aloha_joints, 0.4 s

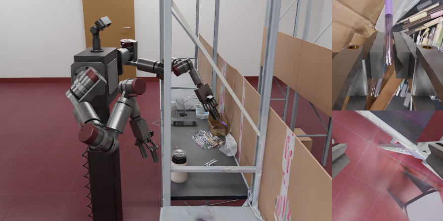R joints 135 -27 -88 -123 84 130 12, 313 -471 136, 30 -1 -95, 63 -75 21, 82. L joints 3 96 -13 -42 -56 74 -14, 615 92 145, 48 -11 -87, -71 -64 -31, 9. Camera 519 -1775 855, -10 93 -34, 99 11 0
[0.055, 1.669, -0.233, -0.739, -0.984, 1.298, -0.237, 0.11, 2.358, -0.474, -1.531, -2.151, 1.459, 2.273, 0.207, 0.99]

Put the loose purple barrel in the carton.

[0.030, 1.586, -0.417, -0.686, -1.020, 1.393, 0.161, 0.00, 2.358, -0.474, -1.531, -2.151, 1.459, 2.273, 0.207, 0.99]
